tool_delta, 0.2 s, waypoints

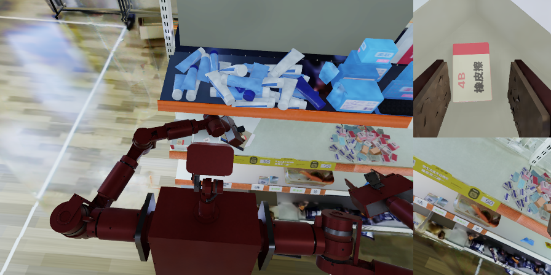R 501 692 312, 5 64 76, 90 -36 25, 74. L 193 1002 669, 58 80 17, 27 1 -96, 31. Camera 1029, 2 83 55, 100 -2 0

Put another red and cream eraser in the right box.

R500500500500500500500 L501498499500500500505
